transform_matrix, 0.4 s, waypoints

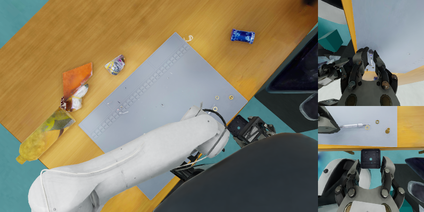R 182 -229 -1, 71 26 -65, 35 -94 1, 62. L 235 -100 22, 3 -6 -100, 90 44 0, 12. Camera 211 28 1044, 14 -7 -99, -47 -88 0
right matrix: 0.608 0.348 0.714 0.182 0.233 -0.937 0.258 -0.229 0.759 0.009 -0.651 -0.001; gripper: 0.062
left matrix: -0.442 0.896 0.028 0.235 0.894 0.443 -0.064 -0.100 -0.070 -0.004 -0.998 0.022; gripper: 0.012

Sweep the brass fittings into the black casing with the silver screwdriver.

right matrix: 0.608 0.348 0.713 0.182 0.233 -0.937 0.259 -0.229 0.759 0.009 -0.651 -0.001; gripper: 0.021
left matrix: -0.440 0.898 0.019 0.186 0.896 0.440 -0.055 -0.131 -0.058 -0.007 -0.998 0.021; gripper: 0.000
